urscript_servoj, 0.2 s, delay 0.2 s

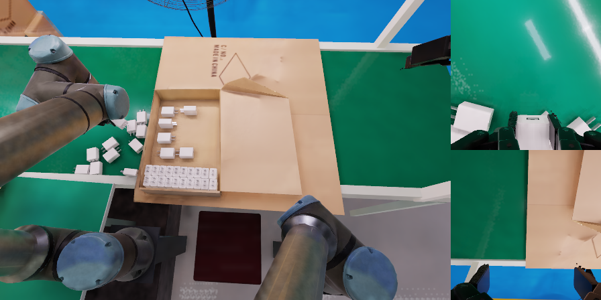R joints 45 -128 110 -96 -70 -40, 378 -362 427, 51 -1 -86, 0 100 -1, 87. L joints 87 -86 125 -129 -90 118, 434 418 70, 0 0 -100, 87 -50 0, 34. Camera 70 -8 750, 36 4 -93, 5 -100 -2
servoj([0.7869, -2.2258, 1.9211, -1.6809, -1.2164, -0.7054]) # right
rq_move(2) # right
servoj([1.5257, -1.4982, 2.1873, -2.2546, -1.5728, 2.0567]) # left
rq_move(156) # left

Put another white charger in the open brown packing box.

rq_move(0) # right
servoj([1.3157, -1.6348, 2.1328, -2.0676, -1.5777, 1.5123]) # left
rq_move(255) # left
